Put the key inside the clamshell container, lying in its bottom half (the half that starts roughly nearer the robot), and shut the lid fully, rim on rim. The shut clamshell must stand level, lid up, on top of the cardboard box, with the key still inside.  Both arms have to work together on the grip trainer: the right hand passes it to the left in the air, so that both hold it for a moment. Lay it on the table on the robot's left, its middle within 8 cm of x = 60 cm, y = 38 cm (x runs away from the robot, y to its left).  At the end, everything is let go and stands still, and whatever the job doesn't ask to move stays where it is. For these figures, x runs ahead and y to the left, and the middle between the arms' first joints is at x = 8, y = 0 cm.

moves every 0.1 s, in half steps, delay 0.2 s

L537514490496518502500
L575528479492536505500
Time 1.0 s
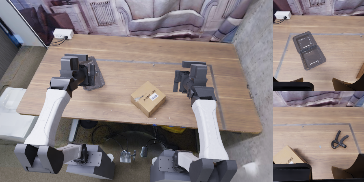C560 R557672358506567574600499493074 L433672366506564576600501491074

L604542471488552507493
L612558463484558507493
L612570459481560509495
L612580459479560511500
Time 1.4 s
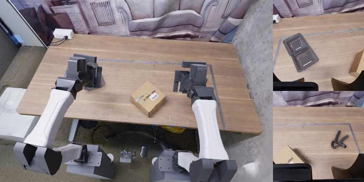C560 R557672358506567574600499493074 L444673364518564574597502475066

L612584459479560511494
L610590459477562512500
L609590457477562514494
L609586457477562514500
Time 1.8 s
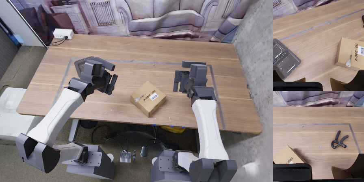C560 R557672358506567574600499493074 L463678359537569563584504447059

L611580457479562511494
L610568461483562509500
L576542473490544505500
L541524485494528502500
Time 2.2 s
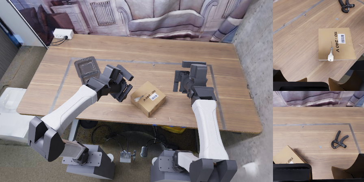C560 R557672358506567574600499493074 L482691353549578539561501421050

L516512495496514502500
L510512497496508502500
L506518496496506502500
L504522494494506504500
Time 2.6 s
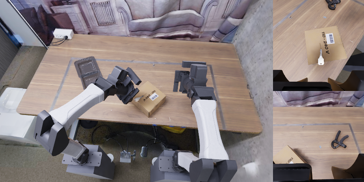C560 R557672358506567574600499493074 L487691352553578534553501416051

L503522492494506504500
L504522494494506504500
L506522494494506504500
L505522492494506502500
L503522492494506502500
L503522492494506504500
L503522492494506504500
L504522494494506504500
L503522492494506504500
L503522492494504502500
L503522492494504502500
L503522492492504505500
L503522492492504505500
L503522492492504505500
L503522492492504505500
L503522492492504505500
L503522492492504505500
L503522492494504502500
L504518494494504502500
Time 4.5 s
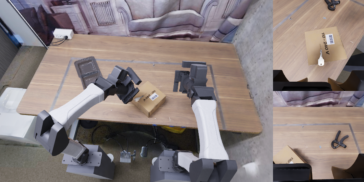C560 R557672358506567574600499493074 L487691352553578534553501415051

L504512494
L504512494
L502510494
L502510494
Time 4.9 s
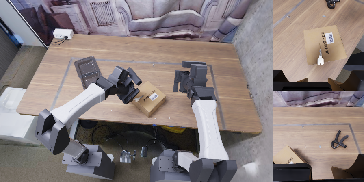C560 R557672358506567574600499493074 L487692352553578533552500415051

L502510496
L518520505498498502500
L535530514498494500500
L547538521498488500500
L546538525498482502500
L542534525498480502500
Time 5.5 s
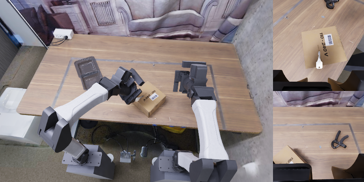C560 R557672358506567574600499493074 L491695353553578532552500414051

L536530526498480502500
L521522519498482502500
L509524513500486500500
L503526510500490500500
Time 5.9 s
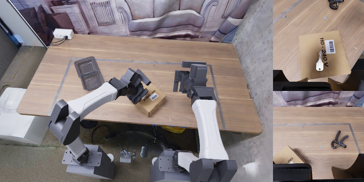C560 R557672358506567574600499493074 L499700356550579535557500418051

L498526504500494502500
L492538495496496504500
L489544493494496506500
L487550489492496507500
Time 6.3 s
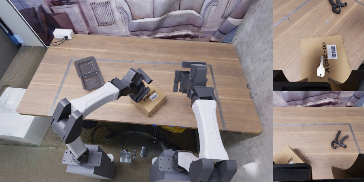C560 R557672358506567574600499493074 L501700358551577538560500420051

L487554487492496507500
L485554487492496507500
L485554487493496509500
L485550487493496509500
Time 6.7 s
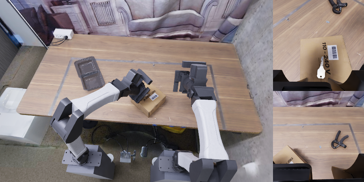C560 R557672358506567574600499493074 L501703359552576539560500420051

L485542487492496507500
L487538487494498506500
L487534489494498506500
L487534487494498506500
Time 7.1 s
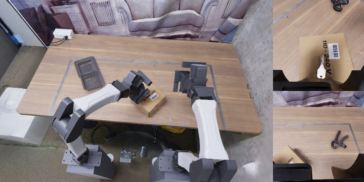C560 R557672358506567574600499493074 L501705358551577538560500420051

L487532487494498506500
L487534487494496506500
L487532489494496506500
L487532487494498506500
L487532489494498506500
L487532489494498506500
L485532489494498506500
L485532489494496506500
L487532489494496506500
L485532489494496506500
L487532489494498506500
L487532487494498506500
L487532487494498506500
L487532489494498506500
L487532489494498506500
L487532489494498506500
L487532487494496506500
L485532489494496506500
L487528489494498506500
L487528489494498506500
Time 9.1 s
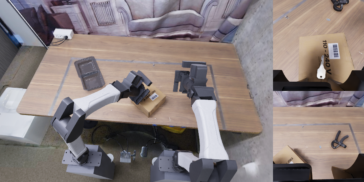C560 R557672358506567574600499493074 L501705358551577539560500420051

L487528489494498506500
L487528489494498506500
L487528489494498506500
L491506489494498506500
L497482490494498506500
L510476493494510506500
L528474504500522502500
L535484514504522496500
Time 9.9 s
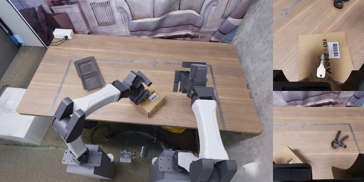C560 R557672358506567574600499493074 L500705356548580536561499420051

L529498508504518496500
L520510503502514496500
L516510503504510496500
L510512499502508498500
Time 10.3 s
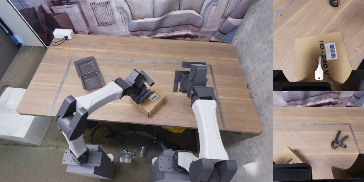C560 R557672358506567574600499493074 L503705358550580533555500416051

L504522494
L501528492496506500500
L501532492496504500500
L497534490496504502500
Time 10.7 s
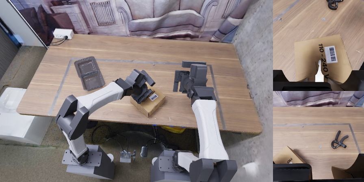C560 R557672358506567574600499493074 L504705359552578534554501416051

L495534488494504504500
L491534487492504507500
L491532487492504507500
L491532487492504507500
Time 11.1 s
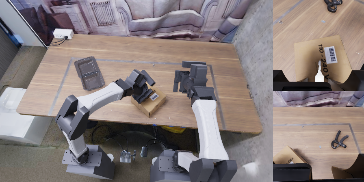C560 R557672358506567574600499493074 L505705360554577535553501415051

L491532487492504507500
L491532487492504507500
L491532487492504507500
L491532487494504506500
L491532487494502506500
L491532487492502507500
L491530487492502507460
L491530487492502507460
L487532491495500508463
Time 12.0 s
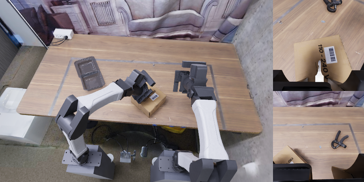C560 R557672358506567574600499493074 L506705359555576534552500415044

L482526495497496508482
L482526495497496510482
L484528495497498508482
L484526495497498508490
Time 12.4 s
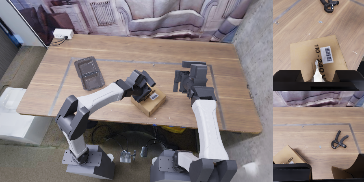C560 R557672358506567574600499493074 L506705358556576532551499414019

L482528495495498508490
L482528495495498508490
L484526495497498508490
L484526495497496510490
L482526495497496510490
L484526495497498508490
L484526495497498508490
R514506493506486502488 L484498495495498508490
R529512488512472503488 L484470495495496508490
R539522477514460505486 L486440499499496508490
R528532472510448505489 L497414510
R516536473513440507484 L492402533512490495490
R511532477516436507492 L483402549513482491490
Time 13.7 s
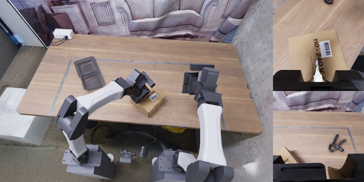C560 R565672356500561580600501499049 L502704354550583526551497414019

R507528478518436507483 L456424555511472491490
R505526482518438507492 L434438566511462491490
R497530484513448507500 L438442560511464491490
R499528486514452507492 L433440554512464493490
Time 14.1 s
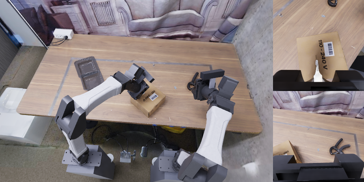C560 R572674353480554582597502522025 L499698358547583529556497417019

R507518487518452507486 L431440551512462493490
R511512491518458505500 L437438548513464491490
R520502499526458500489 L431438551515462491490
R524494498530458498486 L425440549514460493490
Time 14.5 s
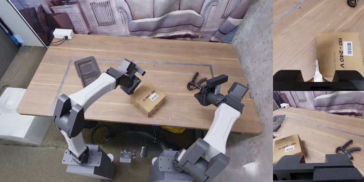C560 R575681348458550576590509544014 L487698366539584536571498429019

R528494502530462496500 L433444545512464493490
R523494511530474492500 L427448545512462495490
R515490515527484488500 L425450549514460495490
R505490512518492493500 L435448546514464495490
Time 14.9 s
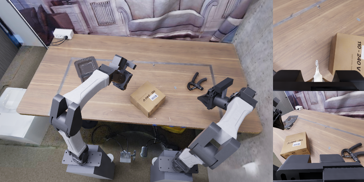C560 R577681346445543571582511557000 L478697371533585542580498440019

R502492506510496497500 L429452549514462495490
R502496504 L427456553512462495490
R502496502 L435458550512466495490
R502498502 L431464555512464497490
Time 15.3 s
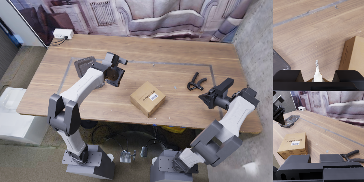C560 R578680347443540572579502561000 L467697375526585546589498454019

L430472559512462497490
L435476554512464497490
L430476559512462497490
L428474563512460499490
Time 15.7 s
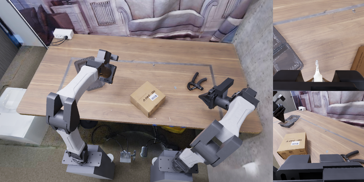C560 R578680347443540572579501562000 L455699381516585549596499471019

L436472560514464499490
L430474559514462499490
L426476561514462499490
L432472561514464499490
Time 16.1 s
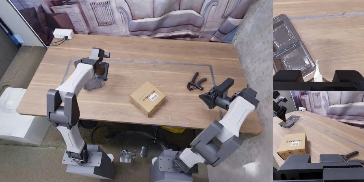C560 R578680347443539572579501562000 L446702386507586550599500486019

L428480561512462499490
L428486561512458501490
L439502554514466499490
L453516545514476501490
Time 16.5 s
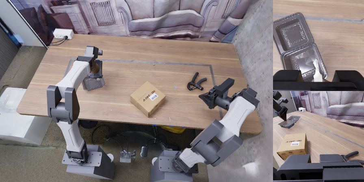C560 R578680348443539572579501562000 L437704392499586550600501500019

L470528534512486499490
L481544515506490500490
L482538507502492500490
L482530505502492500490
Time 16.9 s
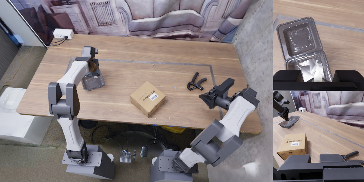C560 R578680348443539572579501562000 L432710398494584555600500509019

L485518511506492500490
L483510511506492500490
L485512509504492500490
L485510509504492500490
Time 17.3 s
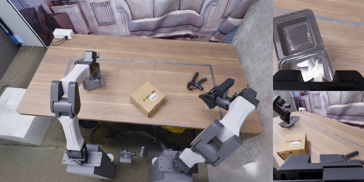C560 R578680348443539572579501562000 L432717398494584554600501510019

L485508509506492500490
L483500509506492500490
L485500509506492500490
L485500511506492500490
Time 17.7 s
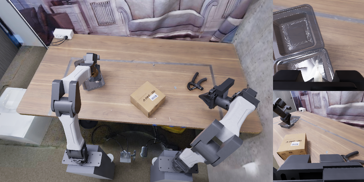C560 R578680348443539572579501562000 L432721397494585553600501510019

L485504509504492500490
L485506509504492500490
L485498509506492500490
L485492511506492500490
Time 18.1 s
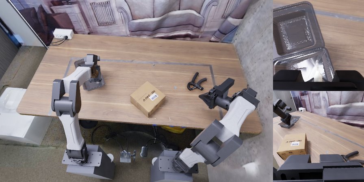C560 R578680348443539572579501562000 L432723397494585553600501510019

L485486511506492500490
L485484513506492500490
L485484513506492500490
L485484513506492500490
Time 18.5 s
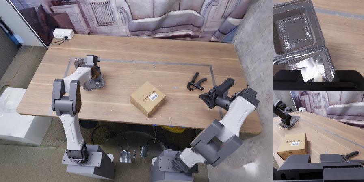C560 R578680348443539572579501562000 L432725397494585553599501510019

L485484513506492500490
L485484513506492500490
L485484513506494500490
L491484513506496500490
L497484512506498500490
L501486512506498500490
L501484512506498500490
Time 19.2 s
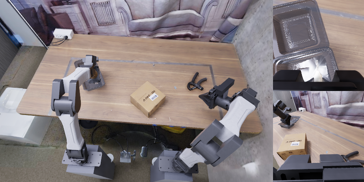C560 R578680348443539572579501562000 L430725397493585553599501513019

L501486512
L501486512
L501486510
L501486510
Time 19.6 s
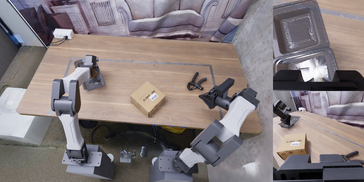C560 R578680348443539572579501562000 L430725397493585553599500513019

L501486510
L501486510
L501486510
L501486508
L501486508
L501486508
L501486508
L501486508
L501486508
L501488508
L501488508504502500514
L501488508504502500512
L501488508504500500511
L500488506
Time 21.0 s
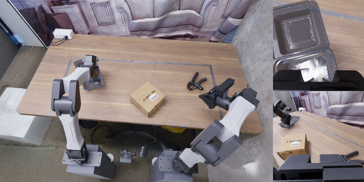C560 R578680348443539572579501562000 L430724398492584553599500513034

L500488506
L500488506
L500488506
L500488506
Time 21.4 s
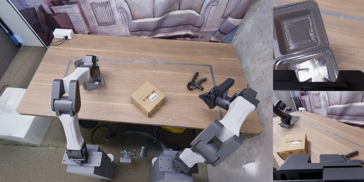C560 R578680348443539572579501562000 L430724398492584554599500513030

L495456508
L487424513
L479400515
L475388516508502499500
L472404504516498497500
L470424494524492494500
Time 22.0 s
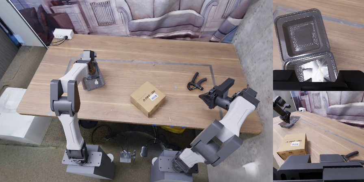C560 R578680348443539572579501562000 L428716399491585552599501515030

L464456476529486490510
L461490452529480486510
L460516439525476484510
L462524436525476482500
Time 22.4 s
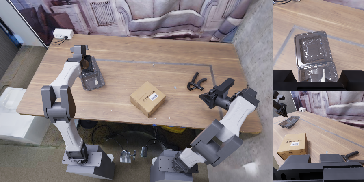C560 R578680348443539572579501562000 L421702402488573567598496522038

L464520440527476480509
L466518440529476480505
L477530449521480481506
L489546457513486483500
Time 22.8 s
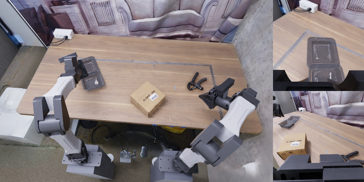C560 R578680348443539572579501562000 L411701395480556581592482535051

L506566470503492488500
L516574475495498490500
L517566479491500493500
L519570483490502495500
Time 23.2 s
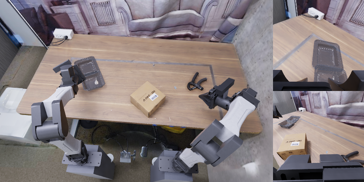C560 R578680348443539572579501562000 L409705392477548585588473539052

L521578481488502497500
L521578481486504497500
L521570479484504497500
L523562478486504497500
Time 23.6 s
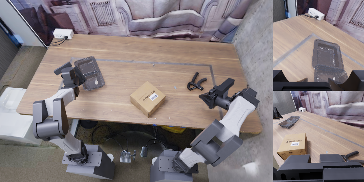C560 R578680348443539572579501562000 L409708393477546585587471539052

L523558480488504497500
L523562480488502497500
L523566480486502497500
L523566478486502499500
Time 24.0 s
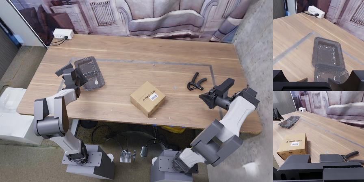C560 R578680348443539572579501562000 L410711393477547585587471539052

L521560479486504499500
L517554477486504499500
L517548477488502499500
L517546477488504499500
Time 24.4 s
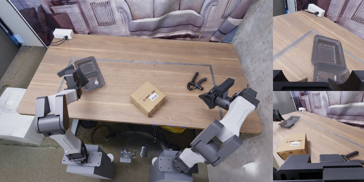C560 R578680348443539572579501562000 L411714393477548585587471540052

L517548477488504499500
L517548477486504499500
L516548475486504499500
L517548477486504499500
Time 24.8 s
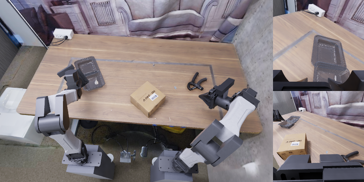C560 R578680348443539572579501562000 L411713394477547585587471540052

L516548475486504499500
L516548475486504499500
L517548477486504499500
L517546477486504499500
L517546477486504499500
L517548477486504499500
L517546477486504499500
L517548477486504499500
L517548477486504499500
L517546477486504499500
L517548477486504499500
L517548477486504499500
L517548477486504499500
L517548477486504499500
L516548475486504499500
L513540479488502499500
L507524486492502499500
L505512492
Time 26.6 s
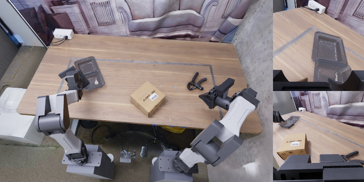C560 R578680348443539572579501562000 L412717392478550584587472540052

L506512494
L504510494
L504510494
L506510494
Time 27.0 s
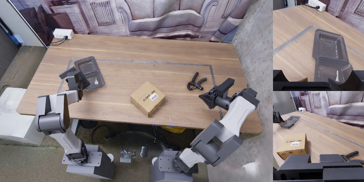C560 R578680348443539572579501562000 L412718391478551583587472540052

L504510494
L504510494
L504510494
L504510494
L504510494
L504510494
L504508496
L504508496
L504506496
L502506498
